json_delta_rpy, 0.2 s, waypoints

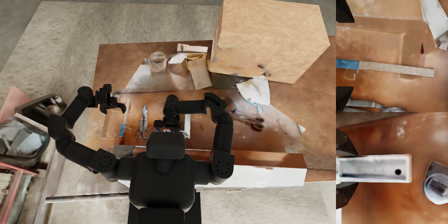R 333 -86 66, 2 -24 -97, 100 -5 3, 50. L 433 359 147, 0 0 -100, 9 -100 0, 108. Camera -169 -26 1324, 47 2 -88, 4 -100 0

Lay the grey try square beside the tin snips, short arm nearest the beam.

{"right": {"position": {"x": -12.1, "y": -1.6, "z": -33.0}, "rotation": {"roll": -0.6, "pitch": 1.6, "yaw": 2.0}, "grip": 0.27}, "left": {"position": {"x": -0.1, "y": -0.3, "z": 0.0}, "rotation": {"roll": 0.1, "pitch": 0.0, "yaw": 0.1}}}
